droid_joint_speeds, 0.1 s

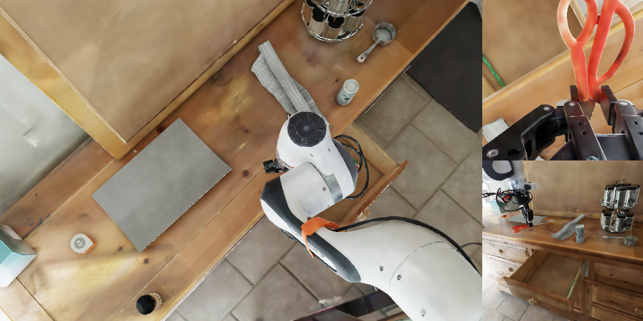R joints 3 8 6 -125 -4 133 16, 549 82 88, 2 -2 -100, 7 100 -2, 25. Camera 356 275 1160, 23 -8 -97, -31 -95 0

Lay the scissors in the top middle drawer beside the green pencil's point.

[-0.16, -0.19, -0.20, -0.32, 0.04, 0.11, 0.98, 1.00]
